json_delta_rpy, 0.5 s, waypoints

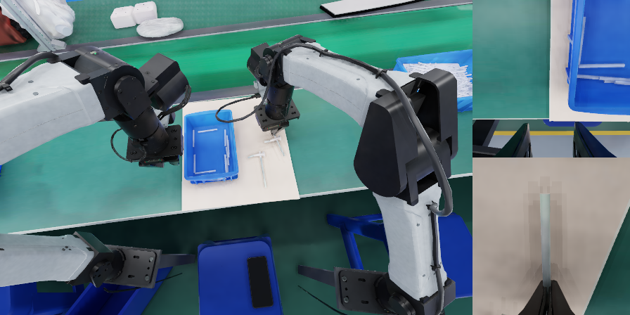R 378 -57 29, -3 -2 -100, 36 -93 0, 3. L 226 187 120, -3 2 -100, 22 -98 -2, 32. Camera 49 -4 556, 41 8 -91, 9 -100 -5

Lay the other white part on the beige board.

{"right": {"position": {"x": 2.3, "y": 5.2, "z": -10.2}, "rotation": {"roll": 0.5, "pitch": -1.1, "yaw": -0.4}, "grip": 0.00}, "left": {"position": {"x": -9.2, "y": 24.8, "z": 10.6}, "rotation": {"roll": 0.0, "pitch": -0.5, "yaw": -1.8}, "grip": 0.33}}
